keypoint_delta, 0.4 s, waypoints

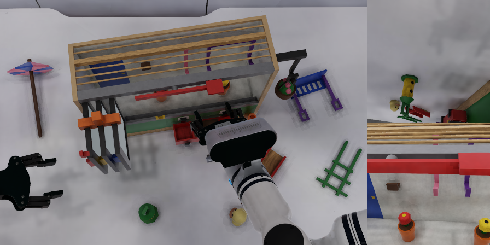R 53 738 245, -26 58 77, 95 3 30, 53. L -238 726 122, 84 50 22, -31 10 95, 54. Camera 868, 0 96 30, 100 0 0

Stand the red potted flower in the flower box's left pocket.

R415508503502503503512499502 L500500500499500504502499496
